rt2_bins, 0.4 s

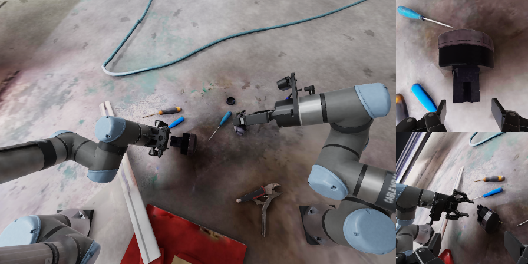R 323 -135 303, 15 81 -57, 45 -56 -69, 88. L 343 124 78, 21 -39 -90, -94 18 -30, 67. Camera 78 -1 785, 39 -1 -92, -2 -100 0

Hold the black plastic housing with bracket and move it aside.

0 128 128 128 128 128 128 0 132 120 109 128 128 128 61
